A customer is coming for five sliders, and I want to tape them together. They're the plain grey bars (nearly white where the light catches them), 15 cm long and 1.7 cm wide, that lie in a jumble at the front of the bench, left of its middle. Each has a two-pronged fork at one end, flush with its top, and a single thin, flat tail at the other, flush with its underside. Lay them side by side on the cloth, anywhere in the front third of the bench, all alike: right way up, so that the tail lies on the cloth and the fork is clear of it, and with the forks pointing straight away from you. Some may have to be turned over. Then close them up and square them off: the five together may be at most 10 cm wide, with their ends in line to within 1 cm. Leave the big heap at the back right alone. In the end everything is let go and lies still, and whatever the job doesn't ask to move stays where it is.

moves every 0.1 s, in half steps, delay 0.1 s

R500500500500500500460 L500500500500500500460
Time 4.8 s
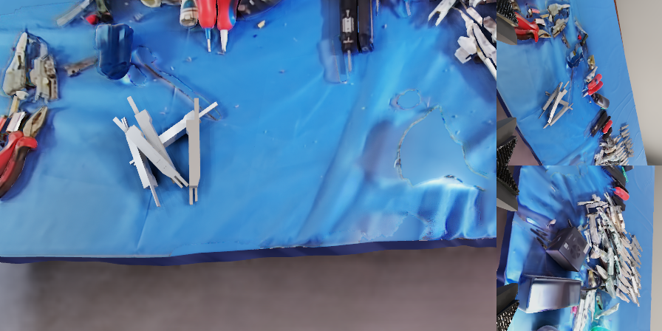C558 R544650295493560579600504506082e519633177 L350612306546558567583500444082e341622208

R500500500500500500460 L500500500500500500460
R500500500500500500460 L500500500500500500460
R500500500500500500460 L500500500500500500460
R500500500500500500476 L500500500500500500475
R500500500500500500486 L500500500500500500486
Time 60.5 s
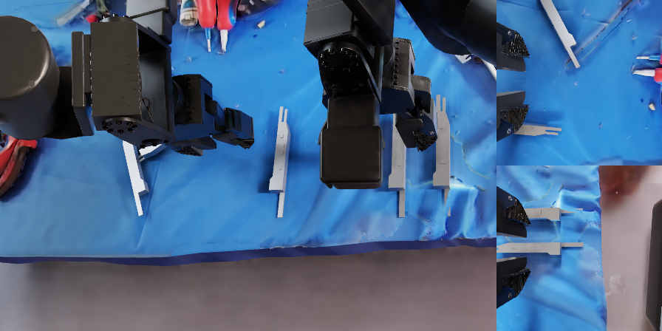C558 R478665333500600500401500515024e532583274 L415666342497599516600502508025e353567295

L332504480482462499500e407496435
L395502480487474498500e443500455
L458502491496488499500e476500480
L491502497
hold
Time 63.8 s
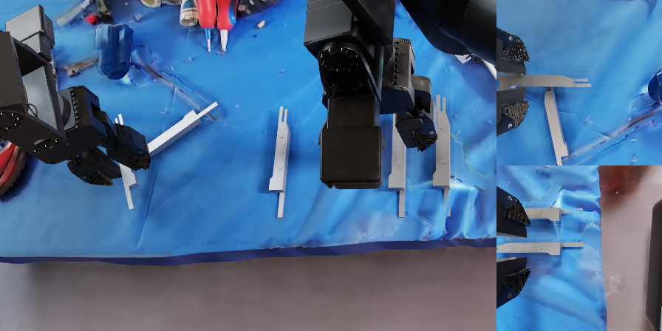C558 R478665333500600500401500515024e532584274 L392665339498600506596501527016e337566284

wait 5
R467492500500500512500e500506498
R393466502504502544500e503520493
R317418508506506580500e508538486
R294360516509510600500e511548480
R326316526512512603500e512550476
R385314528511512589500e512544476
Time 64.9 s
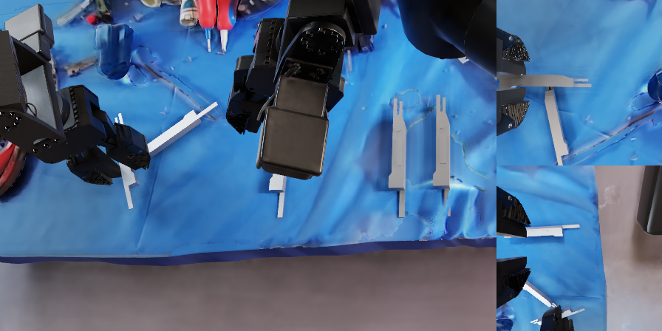C558 R438638336436576509426436518024e533590271 L392665339498600506596501527016e337566284

R445370522508510556500e509528482
R481446509504506522500e505512491
R496490501
hold
hold
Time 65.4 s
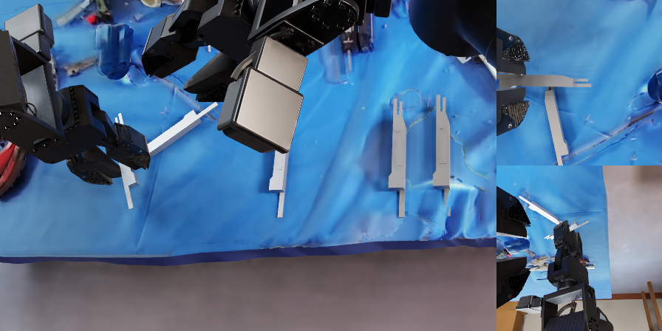C558 R431621339420558515444419518024e535595268 L392665339498600506596501527016e336566283

hold
L494500503e495498497
L478494512503496495490e485494486
L453488524508490490490e471488473
L429482535512486488490e460486456
L413480535515484483490e452488445
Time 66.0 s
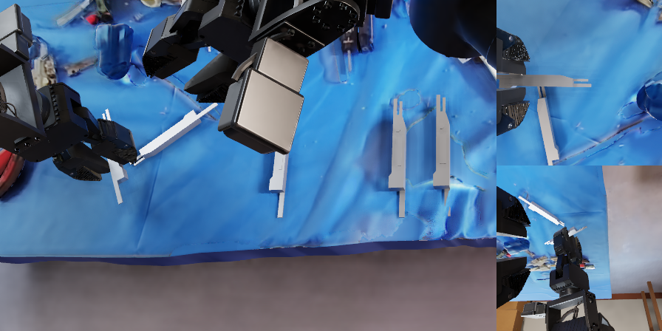C558 R431621339420558515444419518024e535595268 L385663343504599511595493531016e331565278

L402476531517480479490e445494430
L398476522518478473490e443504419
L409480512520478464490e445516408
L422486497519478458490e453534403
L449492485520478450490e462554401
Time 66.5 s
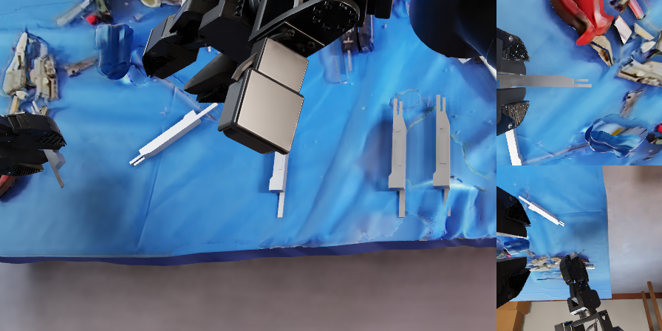C558 R431621339420558515445419518024e535595268 L363657347533589532578455543006e319571255

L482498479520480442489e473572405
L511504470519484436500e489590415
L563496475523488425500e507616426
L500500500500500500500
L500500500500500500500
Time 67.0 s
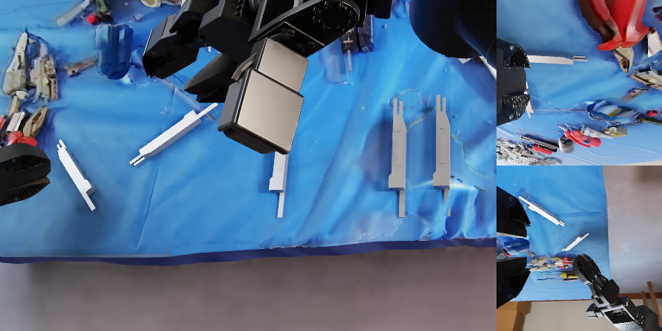C558 R431621339420558515445419518024e535595268 L364661340557571542555429545000e315585239

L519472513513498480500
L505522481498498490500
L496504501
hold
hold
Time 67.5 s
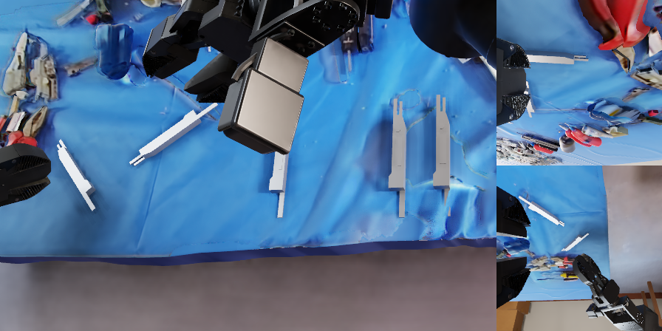C558 R431621339420558515445419518024e535595268 L366657342562563547548422541000e316586239

L498500502500500502525
L498500502500500500525
L500500500500500500521
L500502498500500500509
hold
hold
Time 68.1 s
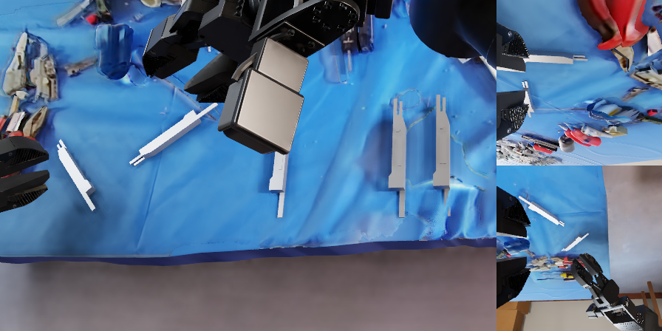C558 R431621339420558515445419518024e535595268 L366657342562563547548422541024e316585239

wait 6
L497502505499498504500e498494502
L488506512495498517500e496480513
L478510524491498532500e497460527
L475510533491496542500e497446541
L481512532488496549500e503436554
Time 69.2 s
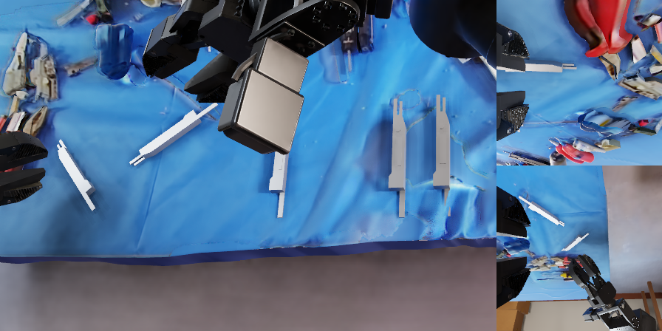C558 R431621339420558515445419518024e535595268 L362659346546577545561436547024e316579245

L494516521483498552500e512434567
L508516511481498552500e522438577
L524518498480498550500e531444582
L534516484480498546500e538454581
L544516470480500538500e542468576
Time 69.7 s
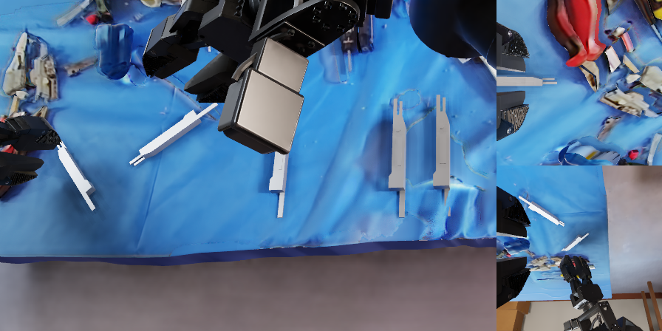C558 R431621339420558515445419518024e535595268 L362663348503595531580479557024e321565262

L544516462483500531500e540480564
L535514466486500525500e533488549
L524510475492500514500e522494531
L510504490e508498511
L501502496
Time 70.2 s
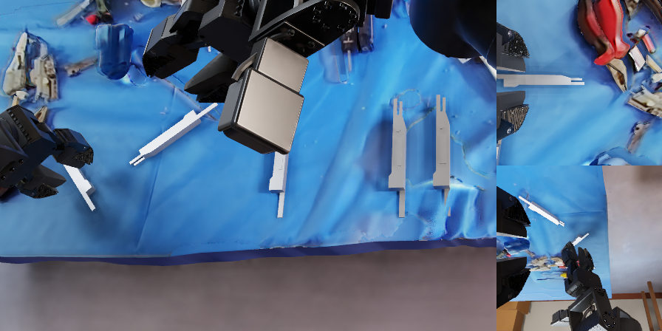C558 R431621339420558515445419518024e535595268 L370666342486597522581499558024e328561273

hold
hold
hold
L498512500e505502505
L498536500e511506514
L496544499e513510516
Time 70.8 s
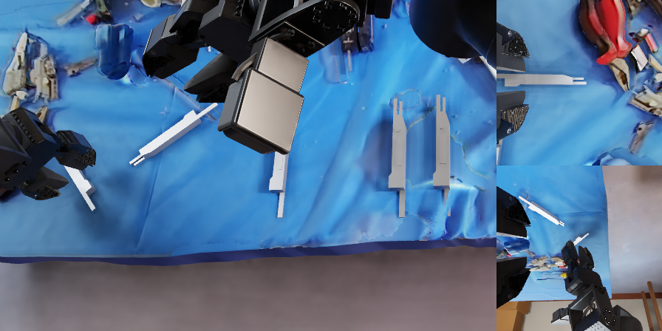C558 R431621339420558515445419518024e535595268 L370670342486597522581498558024e328561274

L493528495e508506509
L496508499
hold
hold
hold
L498500502500500500476
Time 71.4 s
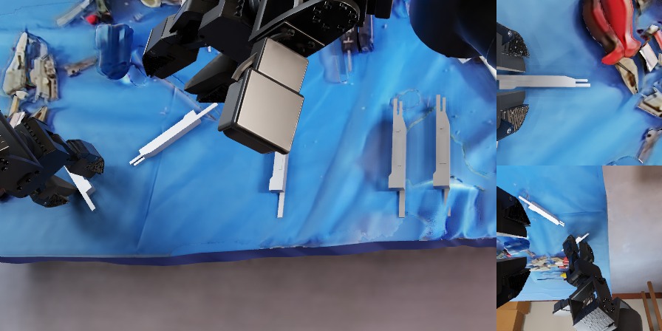C558 R431621339420558515445419518024e535595268 L369672341486597521581499558024e330562276

L498500502500500500476
L500500500498500500483
L500500500498500500485
L500500500500500500485
L500498500500500500485
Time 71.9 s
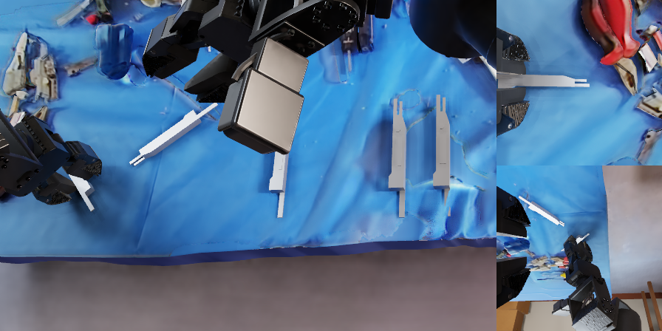C558 R431621339420558515445419518024e535595268 L369672342485597521581500558016e330562276

L500486500
L502476500
L502470502
L502468502
L502478502
L502478502
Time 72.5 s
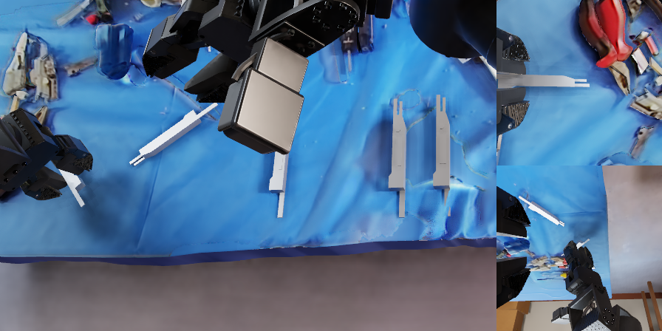C558 R431621339420558515445419518024e535595268 L369666342485597521581500558016e328561273

L502474500e489506486
L503468504e487508484
L504470501
L502482500
L502490502
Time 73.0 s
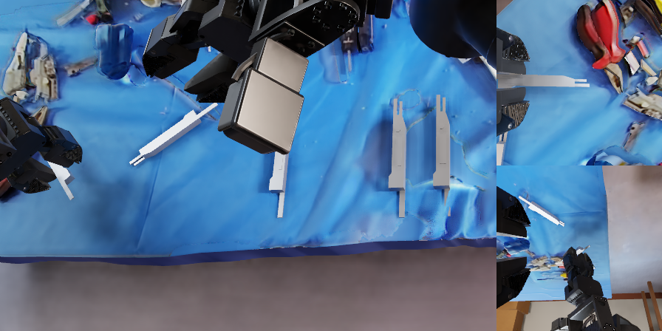C558 R431621339420558515445419518024e535595268 L369660342485597521581500558016e326561271

hold
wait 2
L500500500501500496490e495502493
L497502496504498487490e484506476
L497506492506496477490e472514456
L506508487508496464490e462526435
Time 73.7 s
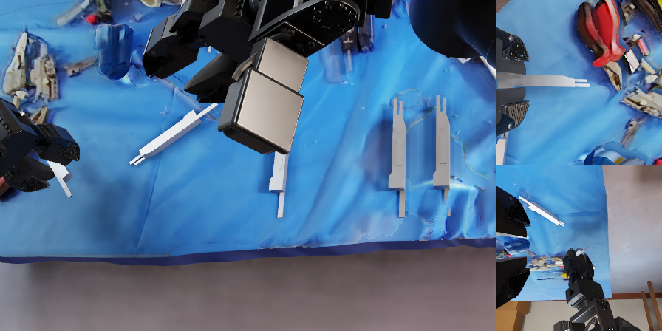C558 R431621339420558515445419518024e535595268 L370660341498597524580487559016e322565263

L524508484512496451490e460542420
L551502479514494441490e464560409
L585488477518496430490e474578407
L616468478521498421490e487592411
L645440483522500417490e505608424
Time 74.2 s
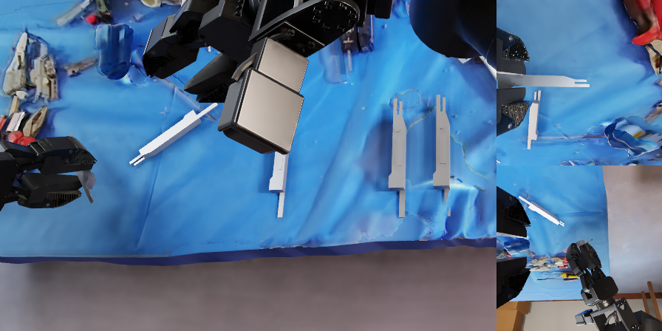C558 R431621339420558515445419518024e535595268 L387658336546581537559441556016e316579245

L660408486526502414490e520614440
L658386485526504414490e533610456
L639376482523506423490e540600471
L613378482521506433490e542584485
L582398484515504449490e537564492
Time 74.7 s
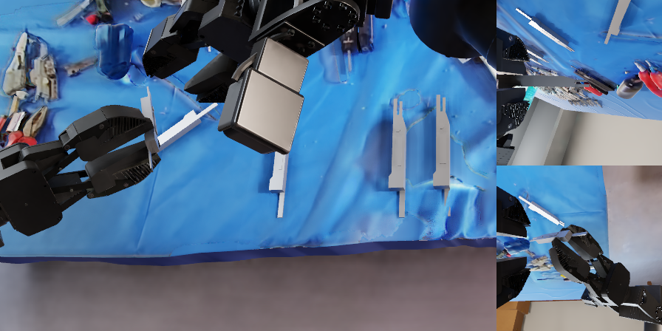C558 R431621339420558515445419518024e535595268 L423630333586522547503407537016e322603233

L547438488509504470490e524538498
L519472495504502487490e510516500
L504492501
hold
hold
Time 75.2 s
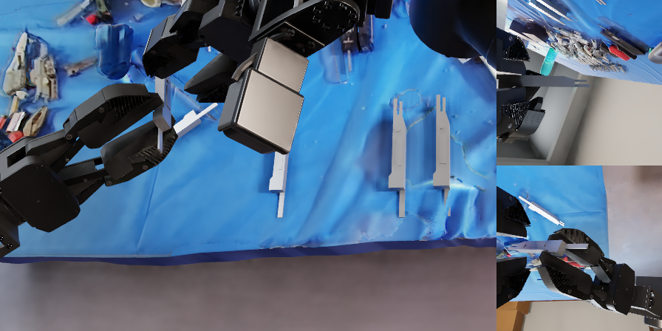C558 R431621339420557515445418519024e535598266 L429622331588509546492406534016e326610233

hold
R496502499497500507500e499508496
R489506496494504523500e503530481
R488510492489512541500e510558462
R499518492484518549500e513572445
R509518494485520551500e512572439
R518518497489520542500e508558444
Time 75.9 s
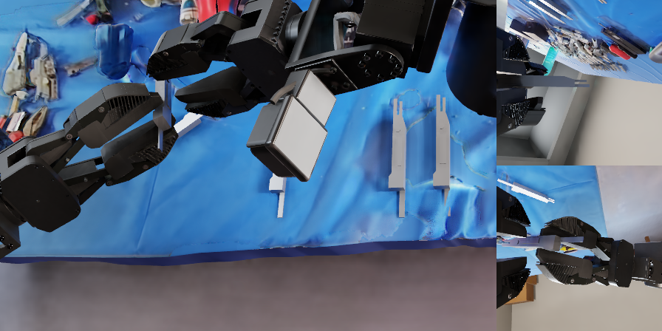C558 R430622339406528522479407530024e537607260 L429622331588509546492406534016e326610233

R516514497492512526500e506538462
R506506499496504511500e502514486
R500496500
R498496498
hold
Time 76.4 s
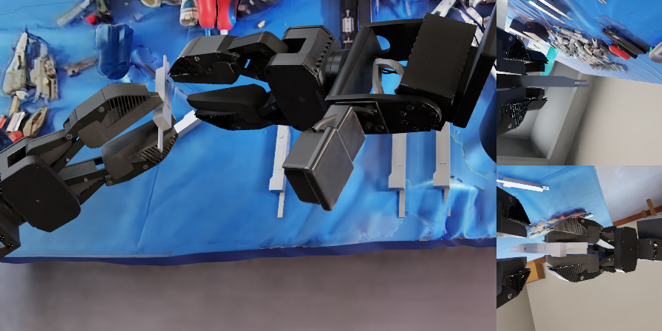C558 R432624339405517526492406534024e537613254 L429622331588509546492406534016e326610233

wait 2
R487502504e493502505
R464504512e474504517
R457506511e469504518
R477502506e483502509
R497502505
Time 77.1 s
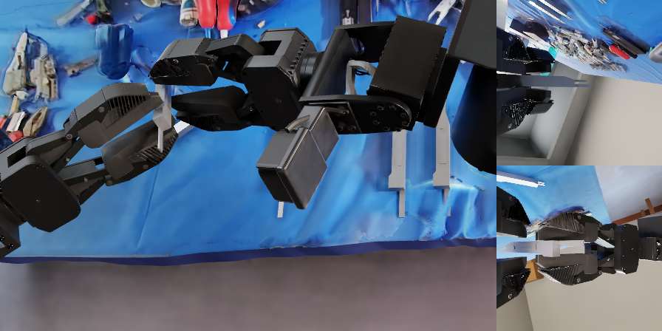C558 R426625340405517526492406534024e534614256 L429622331588509546492406534016e326610233

hold
hold
hold
R498498500500500502475
R498498500500500502476
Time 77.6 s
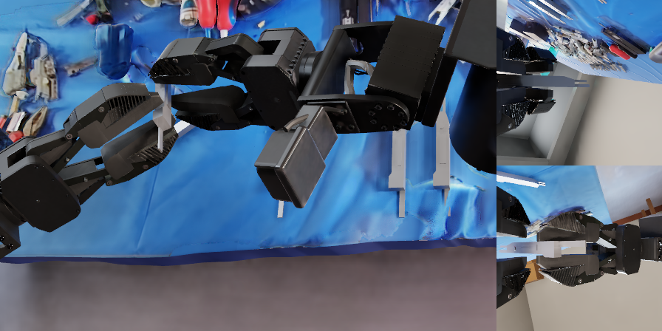C558 R426625340405517526493406534015e533614256 L429622331588509546491406534016e326610233

R500500500500500500483
R500500500500500500487
R500500500500500500487
R500500500500500500487
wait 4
L500500500500500500524
L500500500500500500524
L500500500500500500520
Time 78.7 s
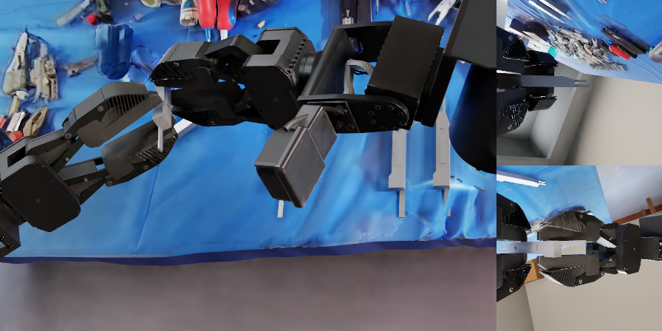C558 R426625340405517526493406534014e533614256 L429622331588509546491406534030e326610233

L500500500500500500509
hold
hold
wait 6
R510498496505498491490e511490502
R537494492515492469490e538462508
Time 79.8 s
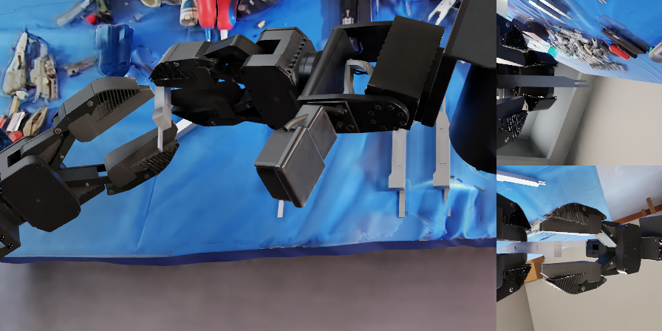C558 R428626339406522525486406532014e538609257 L429622331588509546491406534038e326610233

R578488491529490444490e566428509
R605478494535490433490e580408504
R603476496532494438490e570412496
R573480498521498458490e546440494
R530490497509500482490e519476495
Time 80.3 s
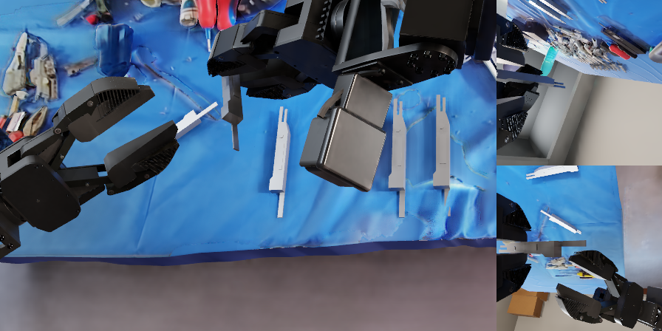C558 R449622338423557529443418510014e549597257 L429622331588509546491406534038e326610233

R506498497
hold
hold
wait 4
R496520501499500494490e493500507
R489570504498502476490e481500520
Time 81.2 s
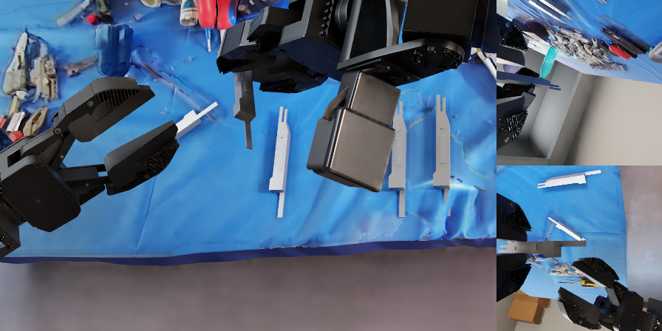C558 R449626339427562530439422511014e547594259 L429622331588509546491406534038e326610233

R480624503496504452490e462500537
R482654499499504435490e447496548
R495652497505504426490e438492551
R514632498513506421490e436488550
R524596500520506426490e435486546
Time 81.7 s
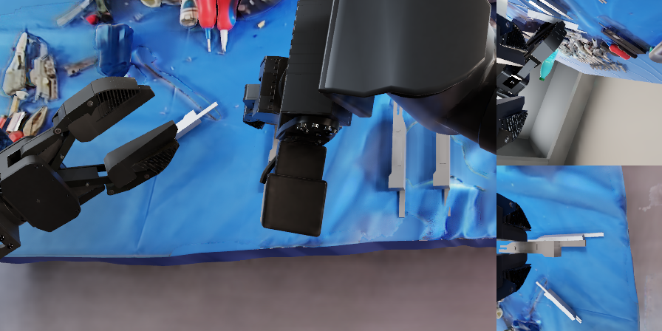C558 R450659340474589537407467515014e538593267 L429622331588509546491406534038e326610233

R526560499524504437490e444484538
R525532502522502453490e456484528
R514514502514500473490e474488517
R506504501506500489490e489494506
hold
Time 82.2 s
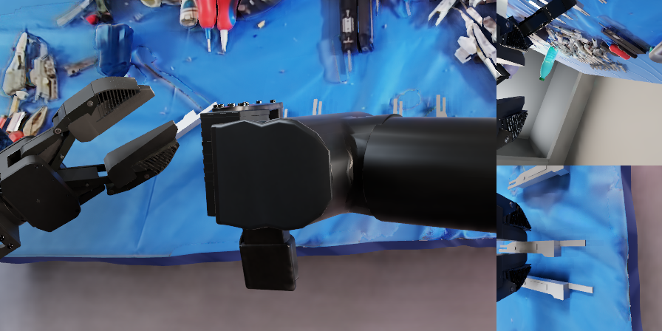C558 R456668341507586550401499515014e528591274 L429622331588509546491406534038e326610233

hold
R498498500
R498498502
R498498502
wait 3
L496504501502500502500e498496500
L482516501506500511500e490486502
L464534502510502523500e480468503
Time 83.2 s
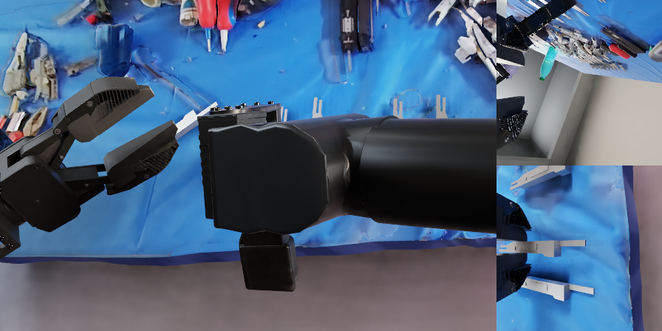C558 R455668341507586551401500515014e527591274 L427624331588512546497405531038e324606233

L448546505516504532500e471452507
L434556503519508541500e468438512
L421564502521514551500e465424518
L413568501522520557500e468412528
L411568499523526561500e472404539
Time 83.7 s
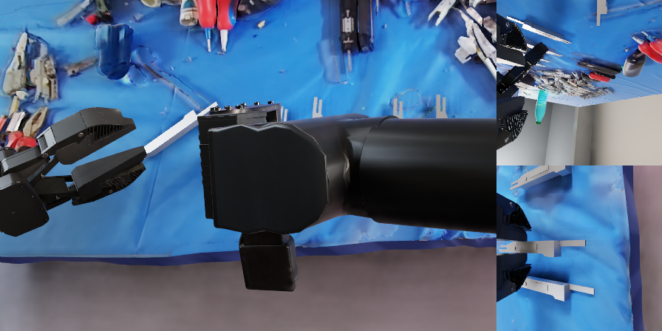C558 R455668341507586551401500515014e527591274 L408639332583540540540409510038e318589240

L408568498522534565500e483400552
L410564497520544568500e496400568
L414558505518550566500e510404581
L421550512513554565500e524414593
L434544518509556563500e540426601
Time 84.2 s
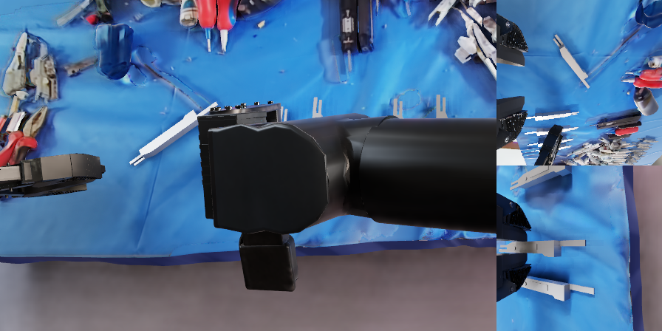C558 R455668341507586551401500515014e527591274 L388653332562575520578443473038e319569255

L450534529506556560500e555442606
L472528537504554556500e568460608
L493526542503552550500e579478604
L518524544501550542500e586494597
L536522544500546536500e590508588
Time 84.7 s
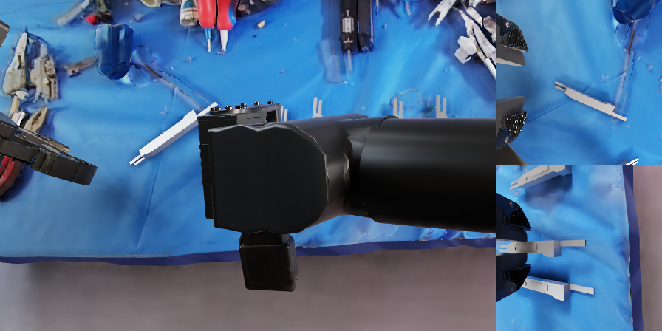C558 R455668341507586551401500515014e527591274 L380660342524597503573484433038e335559280

L554522539499540531500e591518578
L564522531500534524500e586526564
L569522523499528518500e580530551
L568522515498522513500e570530539
L561518510499518508500e558528529
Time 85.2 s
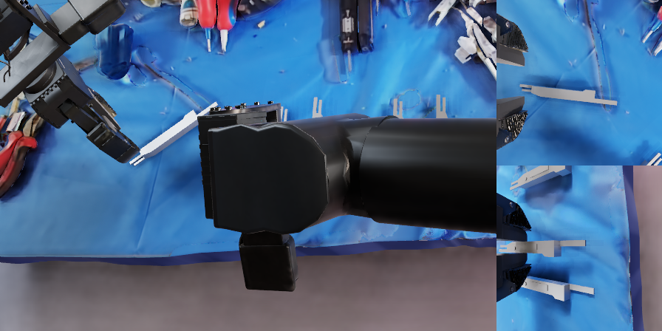C558 R455668341507586551401500515014e527591274 L395665351502600500551499414038e355563296

L545514504499512506500e542522519
L529510501498506502500e526514512
L514506498e511508504
L504504497
hold
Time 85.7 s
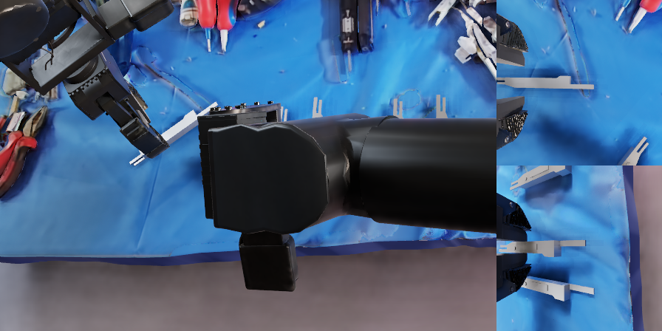C558 R455668341507586551401500515014e527591274 L400666351500600499548499412038e361566299

hold
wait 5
L500512500e502506502
L500534500e504518501
L500542498e506522501
L497526494e502514502
